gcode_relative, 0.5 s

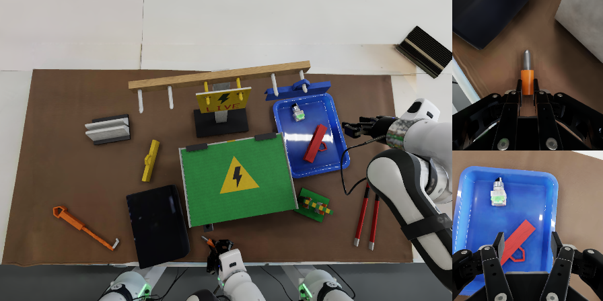R 646 -420 208, 42 12 -90, 28 -96 0, 59. L 208 49 21, 26 36 -90, 81 -58 0, 18. Camera 454 18 866, 15 -2 -99, 0 -100 2

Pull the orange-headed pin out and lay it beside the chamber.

T1 G91 G1 X0.0 Y0.0 Z0.0 A0.0 B0.0 C0.0 S59.6
T2 G91 G1 X0.0 Y-0.1 Z0.3 A0.0 B0.0 C0.0 S0.3
